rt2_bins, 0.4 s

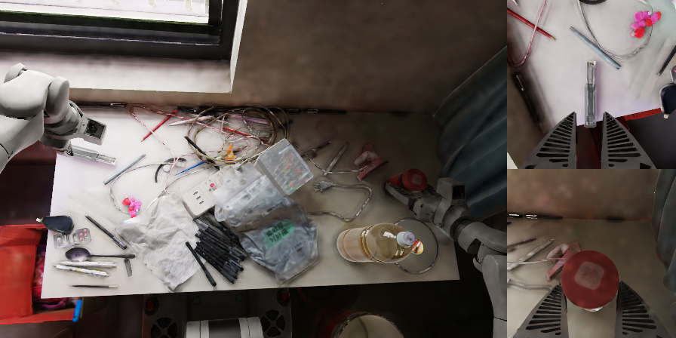R 485 -540 71, 60 5 -80, 7 -100 -1, 93. L 600 395 97, 4 17 -98, -97 25 1, 45. Camera 300 69 1020, 24 -15 -96, -4 -99 15

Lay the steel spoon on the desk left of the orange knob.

0 128 127 128 127 128 128 48 128 128 128 128 128 128 157
